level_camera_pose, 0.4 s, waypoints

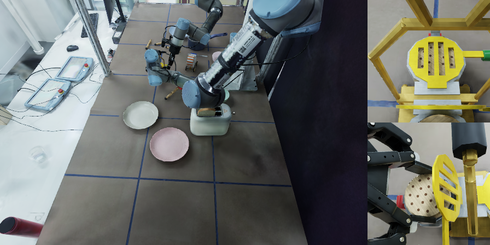R -100 901 1111, -33 91 -24, -2 25 97, 16. L -181 933 1084, -1 85 52, 100 0 2, 62. Camera 1008, 1 82 57, 100 -1 0
R475725528467591476498525597016 L455733521499585552600500502062

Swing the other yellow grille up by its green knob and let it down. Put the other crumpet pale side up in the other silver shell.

R475725528467591476498525597000 L455735521499585552600500502021
